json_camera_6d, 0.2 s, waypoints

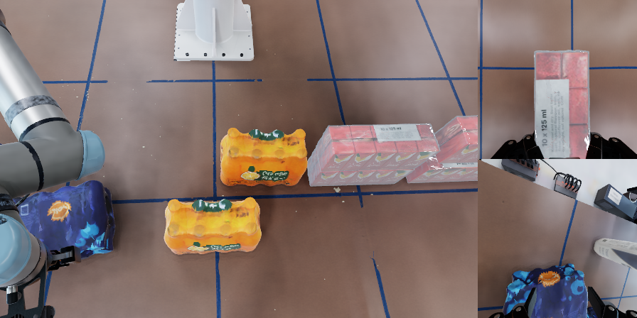R -386 209 591, -36 36 86, -90 10 -42, 87. L 606 -52 706, -5 42 90, 6 91 -42, 72. Camera 791, 5 -42 -90
{"right": {"position": [-0.386, 0.209, 0.591], "rotation": [0.236, 0.926, -0.294, -0.904, 0.098, -0.416], "gripper": 0.087}, "left": {"position": [0.606, -0.052, 0.706], "rotation": [0.997, -0.029, 0.069, 0.056, 0.906, -0.420], "gripper": 0.072}}

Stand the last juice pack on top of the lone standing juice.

{"right": {"position": [-0.386, 0.209, 0.591], "rotation": [0.236, 0.926, -0.293, -0.904, 0.098, -0.416], "gripper": 0.087}, "left": {"position": [0.605, -0.044, 0.726], "rotation": [0.997, -0.030, 0.068, 0.056, 0.907, -0.417], "gripper": 0.056}}
